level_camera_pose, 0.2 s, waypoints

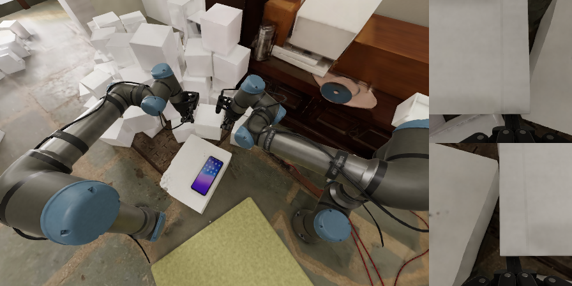R 25 682 461, -36 93 6, 18 1 98, 0. L -137 679 497, 25 97 -5, -18 0 -98, 0. Camera 923, -2 88 47, 100 3 0
R506670365464593506518501598000 L466670374525597495482500402000

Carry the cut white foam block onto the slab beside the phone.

R506666365463593506518500598000 L466666374525597495481500402000
